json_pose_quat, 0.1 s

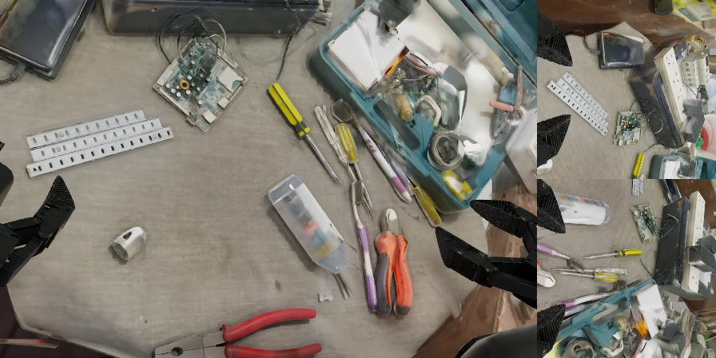R 278 -352 132, 65 37 -67, 43 -90 -8, 80. L 336 159 125, 68 -46 -58, -54 -84 3, 58. Camera 149 213 733, 25 -44 -86, -11 -90 43
{"right": {"position": [0.278, -0.352, 0.132], "rotation": [0.127, -0.894, -0.185, -0.389], "gripper": 0.080}, "left": {"position": [0.336, 0.159, 0.125], "rotation": [0.143, 0.854, -0.243, 0.437], "gripper": 0.058}}

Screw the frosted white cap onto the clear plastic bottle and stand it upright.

{"right": {"position": [0.283, -0.306, 0.121], "rotation": [0.137, -0.901, -0.206, -0.357]}, "left": {"position": [0.322, 0.128, 0.115], "rotation": [0.148, 0.862, -0.322, 0.363]}}
